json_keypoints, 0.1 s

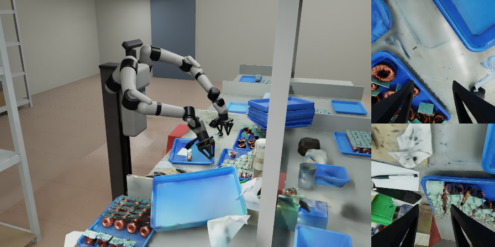R 521 -201 98, 46 -15 -87, 5 99 -15, 45. L 504 169 87, 9 9 -99, -89 45 -4, 55. Camera 902 -1662 823, -31 89 -34, 94 33 0
{"right": {"points": [465.4, -182.5, 202.7, 519.6, -233.2, 102.9, 522.7, -168.7, 93.2]}, "left": {"points": [493.6, 158.6, 205.7, 470.8, 186.0, 85.2, 537.6, 152.3, 88.1]}}

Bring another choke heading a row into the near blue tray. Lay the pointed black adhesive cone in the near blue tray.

{"right": {"points": [479.6, -185.8, 177.4, 533.8, -236.3, 77.4, 536.9, -170.9, 68.0]}, "left": {"points": [473.0, 229.5, 204.2, 442.3, 245.6, 83.3, 515.3, 228.7, 85.8]}}
